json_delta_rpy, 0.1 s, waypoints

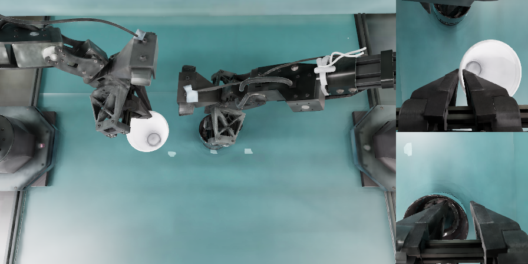R 62 -8 62, 3 41 -91, 100 -6 1, 25. L 40 107 166, -18 -50 -85, -98 1 20, 2. Camera -139 4 690, 26 1 -97, 0 -100 -1

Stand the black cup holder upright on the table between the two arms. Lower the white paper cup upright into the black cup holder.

{"right": {"position": {"x": 0.0, "y": -5.0, "z": 10.0}, "rotation": {"roll": 0.0, "pitch": 0.1, "yaw": -0.3}, "grip": 0.38}, "left": {"position": {"x": 2.0, "y": 0.0, "z": 0.0}, "rotation": {"roll": 0.0, "pitch": 0.1, "yaw": 0.4}, "grip": 0.01}}
